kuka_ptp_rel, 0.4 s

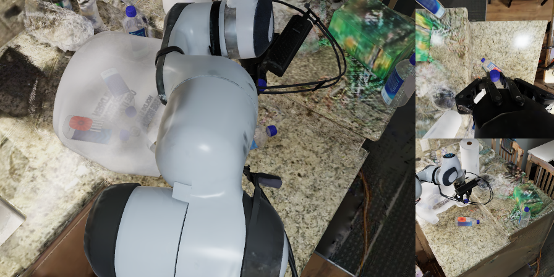R joints 21 3 -4 -107 -12 113 -63, 582 131 285, 11 -17 -98, -99 7 -12, 31. Camera -26 -60 1061, 47 25 -85, 47 -88 0

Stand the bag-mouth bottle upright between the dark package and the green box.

PTP_REL {A1 0.54, A2 7.93, A3 0.65, A4 13.50, A5 -11.44, A6 -6.75, A7 -6.93}
GRIP(0.2)
